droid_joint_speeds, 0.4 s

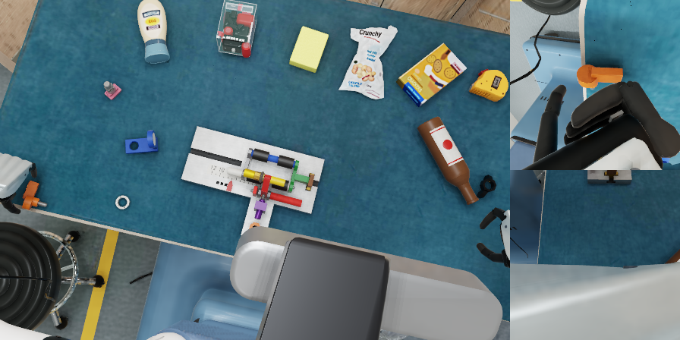R joints 3 -39 25 -105 -86 39 20, 335 -420 191, 4 57 -82, 100 -6 1, 27, tips -31 81 134, -35 122 134, -30 80 72, -46 83 67, -64 89 60. L joints -20 -58 12 -74 88 46 -12, 246 548 49, -24 -30 -92, 97 0 -25, 81, tips 36 54 139, 38 149 136, 32 81 71, 49 85 65, 65 90 57. Camera 194 1 1125, 19 4 -98, 20 -98 0

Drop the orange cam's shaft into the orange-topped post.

[0.00, 0.00, 0.00, 0.00, 0.00, 0.00, 0.00, 0.68, 0.000, 0.000, 0.000, 0.000, 0.000, 0.000, 0.000, 0.000, 0.000, 0.000, 0.000, 0.000, 0.000, 0.000, 0.000, 0.01, -0.06, -0.01, 0.06, 0.00, 0.00, 0.00, 0.10, 0.000, 0.000, 0.000, 0.000, 0.000, 0.000, 0.000, 0.000, 0.000, 0.000, 0.000, 0.000, 0.000, 0.000, 0.000]
